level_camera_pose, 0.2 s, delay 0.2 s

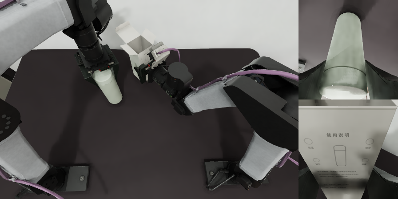R -17 460 354, -64 4 77, 77 0 64, 66. L -142 419 250, 0 100 -4, 88 2 48, 61. Camera 557, 2 92 39, 100 -2 0
R496615339436504577577500564066 L464605313500600496588502548061

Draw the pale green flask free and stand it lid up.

R496616338436505577577499564061 L465603313500600497588501548049
